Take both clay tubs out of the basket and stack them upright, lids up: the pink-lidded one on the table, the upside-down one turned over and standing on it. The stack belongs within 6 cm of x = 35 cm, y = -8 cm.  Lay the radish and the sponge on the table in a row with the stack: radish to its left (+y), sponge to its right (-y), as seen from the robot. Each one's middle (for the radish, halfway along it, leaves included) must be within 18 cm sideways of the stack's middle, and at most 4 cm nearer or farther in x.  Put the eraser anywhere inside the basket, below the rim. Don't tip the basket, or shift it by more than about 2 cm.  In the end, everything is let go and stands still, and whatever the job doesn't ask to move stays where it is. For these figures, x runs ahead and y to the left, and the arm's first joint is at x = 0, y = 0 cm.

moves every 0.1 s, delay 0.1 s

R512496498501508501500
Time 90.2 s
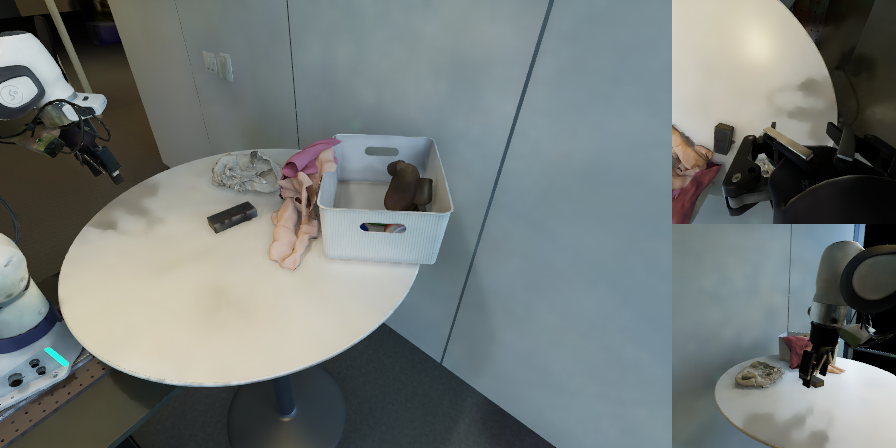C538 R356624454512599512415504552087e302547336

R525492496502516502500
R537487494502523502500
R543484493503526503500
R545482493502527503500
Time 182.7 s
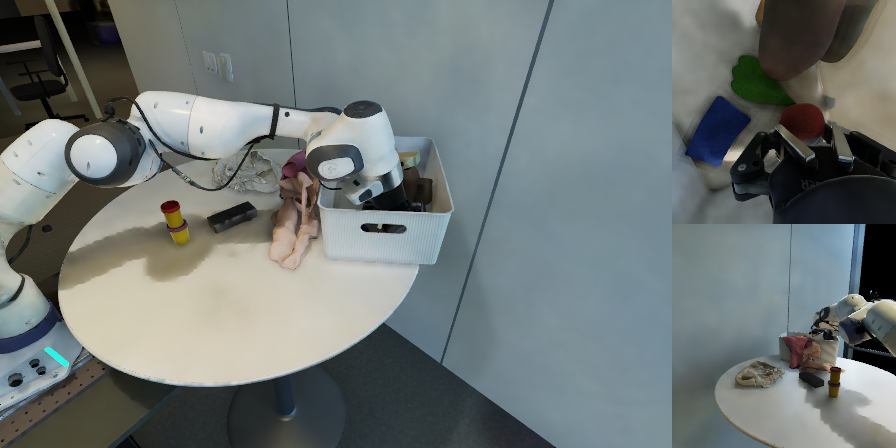C538 R541646426532594510589473463064e400581405

R501504502
R500504501
R500504501
R499504501
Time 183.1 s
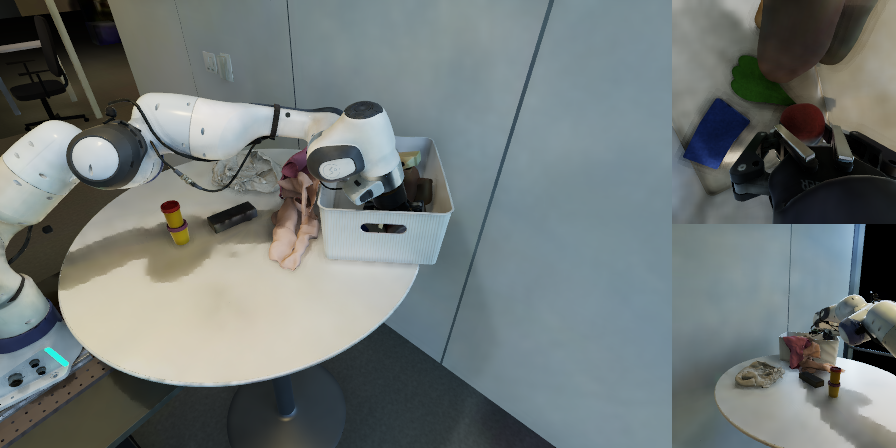C538 R541646427533594511589473463064e400581405

R499504501
R499504500
R495502500500493501490
R491500501500488501490
R487499500500483501490
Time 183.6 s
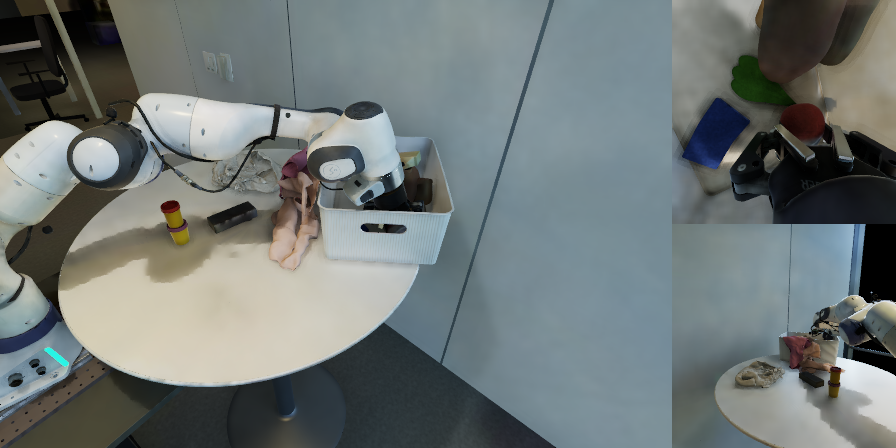C538 R541646427533594511590473465064e401581405

R483497500501481502490
R480481500501483502490
R478466501501487502490
R477444502501491501490
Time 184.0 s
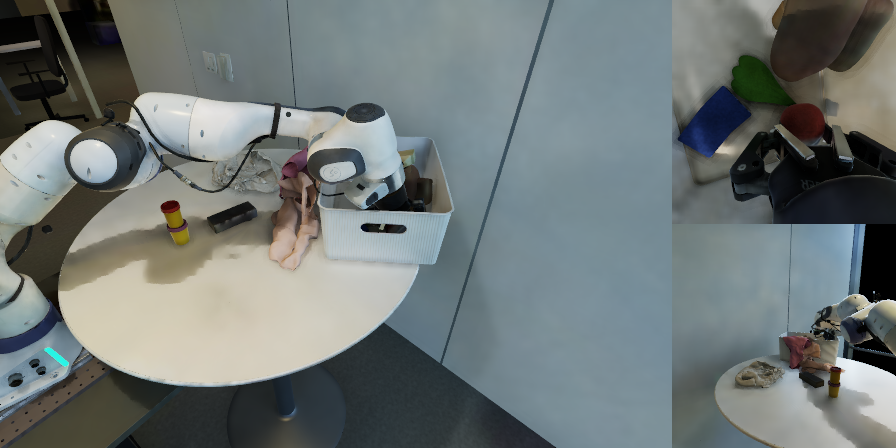C538 R541645427532593516593471479064e400580403

R477427503501494501490
R479417499501495499490
R481415495500496498490
R486417489500497495490
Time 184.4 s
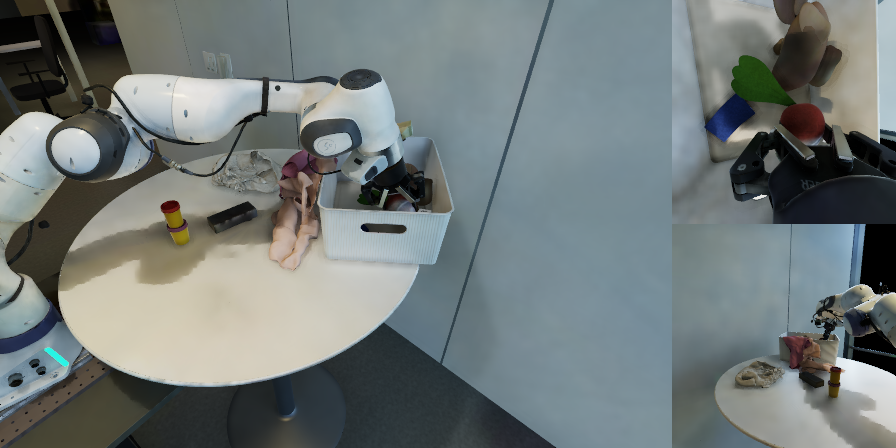C538 R539626429534592520593469482064e398573401

R490420484500498493490
R488427481500498492490
R485432481500497493490
R471449483498494495490
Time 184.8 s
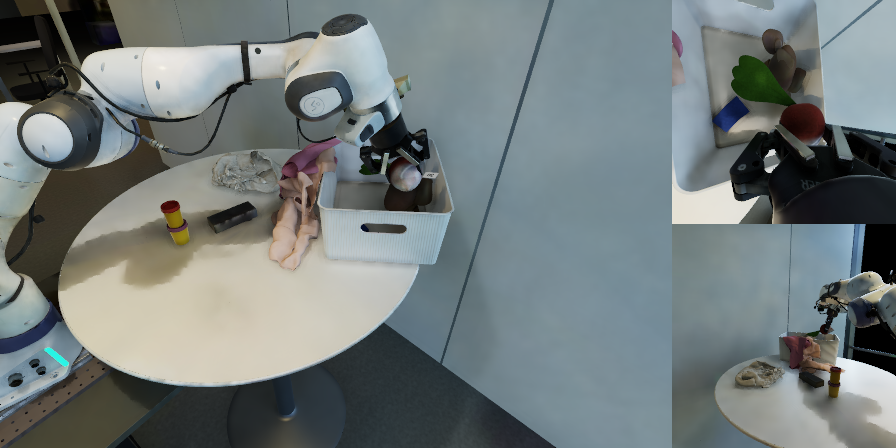C538 R539602427543588522590461482064e393565399

R458464485497491498490
R456480489497491500490
R447491493497490501490
R441498494496489502490
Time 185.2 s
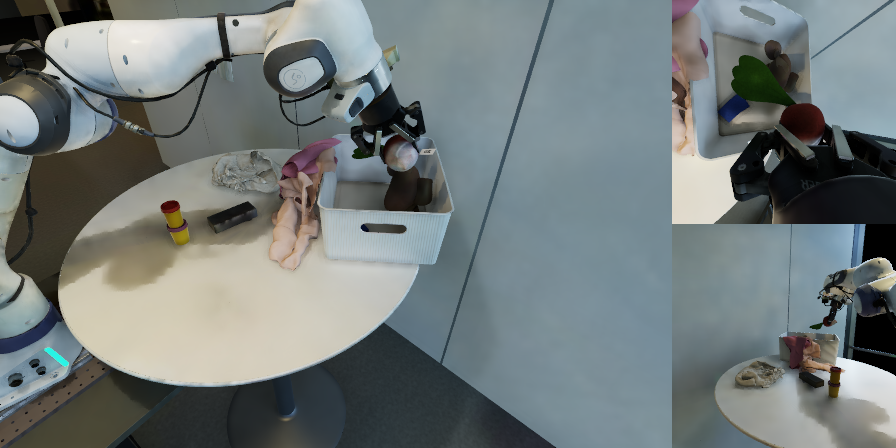C538 R534590423545586523589456488064e386556397

R434502493495488503490
R443503494496490503490
R441503493497490503490
R439503491497489503490
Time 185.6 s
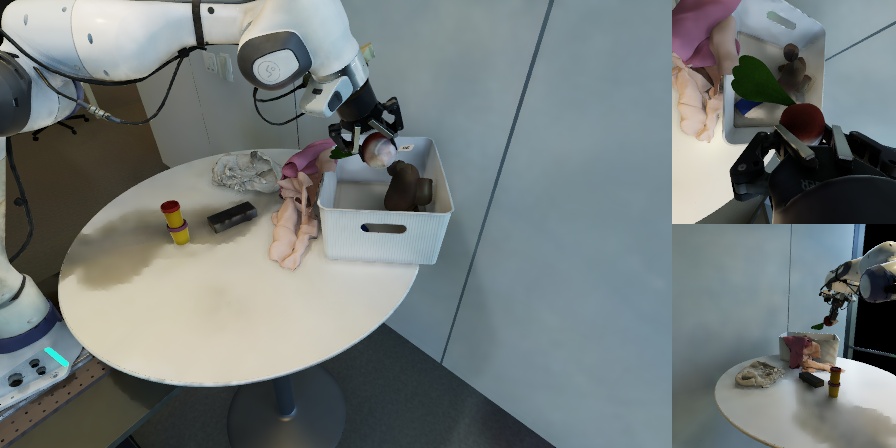C538 R522589423542588524590457498064e376547395

R435503490496488503490
R445502492497490502490
R443502494498489502490
R440503495497489502490
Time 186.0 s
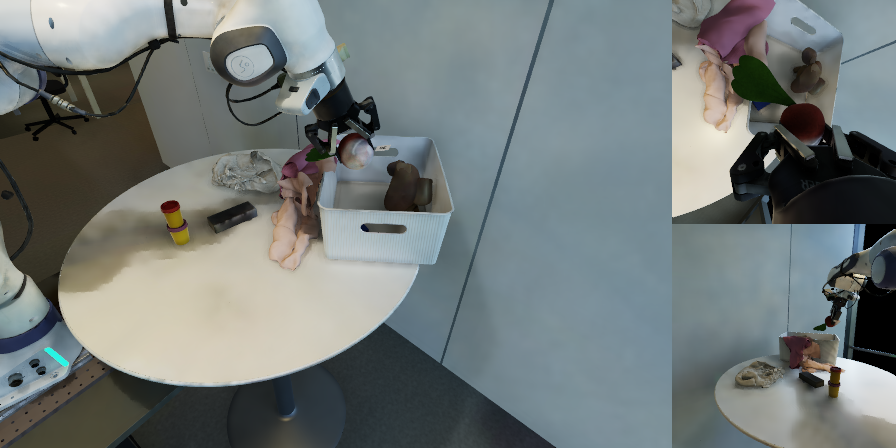C538 R510589422538589524591460507064e367540391

R436505495497487502490
R447504495498490502490
R445504497498489501490
R443506498498488501490
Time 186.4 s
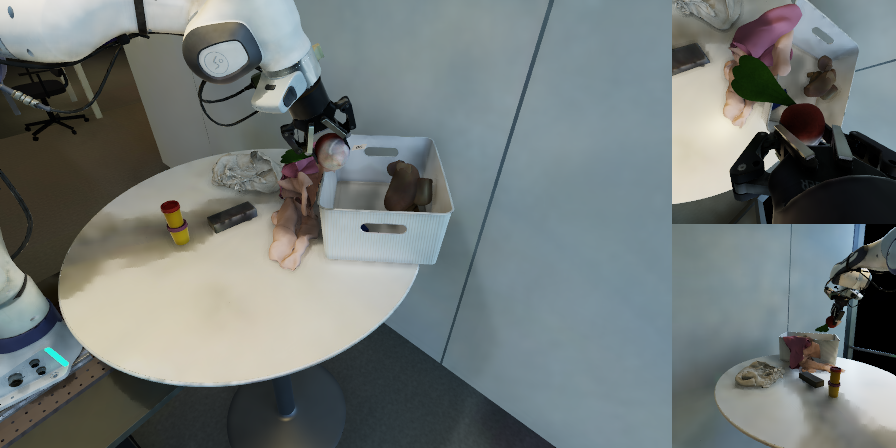C538 R498589423533591525591462516063e358536385

R438507499497487502490
R435508502497486502490
R434509503498486502490
R433510504498486502490
